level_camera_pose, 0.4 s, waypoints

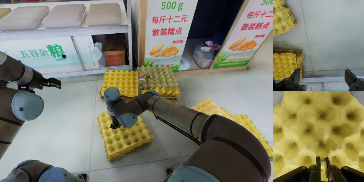R -113 771 404, 0 100 1, -38 1 -93, 11. L -434 492 468, -1 88 47, -100 1 -5, 87. Camera 920, 0 74 67, 100 0 0
R472693351500600501462501407011 L392623367499588547400501495087

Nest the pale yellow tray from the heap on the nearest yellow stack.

R472695351500600501462501407048
